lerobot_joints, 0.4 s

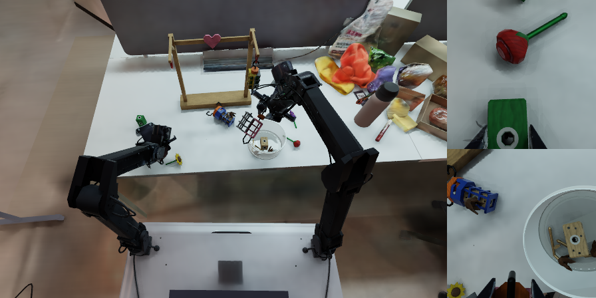R joints 18 110 113 -68 -12 48, 420 -115 191, 28 32 -91, -38 -83 -41, 25. L joints -12 95 47 -10 -29 -38, 373 312 29, 52 38 -77, 58 -81 -1, 28. Camera -95 13 865, 48 2 -87, 1 -100 -1
{"right_j1.pos": 18.3, "right_j2.pos": 110.4, "right_j3.pos": 112.9, "right_j4.pos": -68.1, "right_j5.pos": -11.7, "right_j6.pos": 48.2, "right_grip.pos": 28, "left_j1.pos": -11.5, "left_j2.pos": 95.3, "left_j3.pos": 46.8, "left_j4.pos": -10.0, "left_j5.pos": -28.8, "left_j6.pos": -38.3, "left_grip.pos": 32}

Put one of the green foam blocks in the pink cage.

{"right_j1.pos": 18.3, "right_j2.pos": 110.4, "right_j3.pos": 112.9, "right_j4.pos": -68.1, "right_j5.pos": -11.7, "right_j6.pos": 48.2, "right_grip.pos": 0, "left_j1.pos": -11.5, "left_j2.pos": 95.3, "left_j3.pos": 46.8, "left_j4.pos": -10.0, "left_j5.pos": -28.8, "left_j6.pos": -38.3, "left_grip.pos": 30}
